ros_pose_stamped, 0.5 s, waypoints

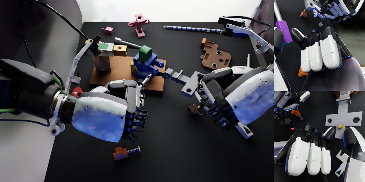R 405 -97 69, 39 21 -90, 74 -65 17, 15, tips 40 92 66, 43 51 71, 23 74 4, 38 72 -9, 49 71 -26. L 400 53 65, 48 -37 -80, -60 -80 1, 12, tips 35 -91 72, 34 -51 73, 17 -76 7, 31 -76 -4, 42 -80 -24. Camera 138 46 463, 56 0 -83, -4 -100 -3
right_pose: {position: {x: 0.4052, y: -0.0968, z: 0.0685}, orientation: {x: -0.880, y: -0.417, z: -0.226, w: 0.010}}
right_gripper: {position: 0.0153}
right_thumb: {thumb_x: 0.0403, thumb_y: 0.0920, thumb_z: 0.0658}
right_index: {index_x: 0.0429, index_y: 0.0509, index_z: 0.0706}
right_middle: {middle_x: 0.0230, middle_y: 0.0743, middle_z: 0.0045}
right_ring: {ring_x: 0.0380, ring_y: 0.0718, ring_z: -0.0095}
right_little: {little_x: 0.0494, little_y: 0.0705, little_z: -0.0260}
left_pose: {position: {x: 0.4001, y: 0.0534, z: 0.0646}, orientation: {x: 0.899, y: -0.300, z: 0.301, w: 0.105}}
left_gripper: {position: 0.0117}
left_thumb: {thumb_x: 0.0345, thumb_y: -0.0908, thumb_z: 0.0719}
left_index: {index_x: 0.0345, index_y: -0.0511, index_z: 0.0734}
left_middle: {middle_x: 0.0172, middle_y: -0.0764, middle_z: 0.0074}
left_ring: {ring_x: 0.0310, ring_y: -0.0756, ring_z: -0.0038}
left_little: {little_x: 0.0423, little_y: -0.0795, little_z: -0.0242}

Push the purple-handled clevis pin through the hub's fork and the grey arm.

right_pose: {position: {x: 0.4159, y: -0.0849, z: 0.0672}, orientation: {x: -0.880, y: -0.417, z: -0.228, w: 0.010}}
right_gripper: {position: 0.0000}
right_thumb: {thumb_x: 0.0404, thumb_y: 0.0923, thumb_z: 0.0658}
right_index: {index_x: 0.0429, index_y: 0.0508, index_z: 0.0707}
left_pose: {position: {x: 0.4005, y: 0.0531, z: 0.0644}, orientation: {x: 0.900, y: -0.299, z: 0.301, w: 0.104}}
left_gripper: {position: 0.0000}
left_thumb: {thumb_x: 0.0345, thumb_y: -0.0916, thumb_z: 0.0721}
left_index: {index_x: 0.0345, index_y: -0.0508, index_z: 0.0736}
